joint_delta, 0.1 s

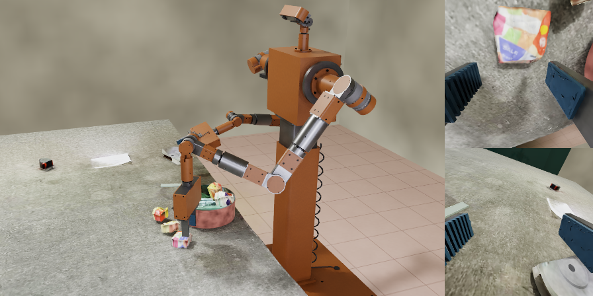R joints 69 -70 -84 -120 13 29 -8, 389 -384 114, 94 1 -33, 11 -96 27, 88. L joints -127 -91 119 -80 -19 113 3, 554 278 71, -1 -1 -100, -57 -82 1, 65. Camera 941 1680 888, -32 -88 -34, -94 34 0

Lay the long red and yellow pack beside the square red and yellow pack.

L507531468395479591500501
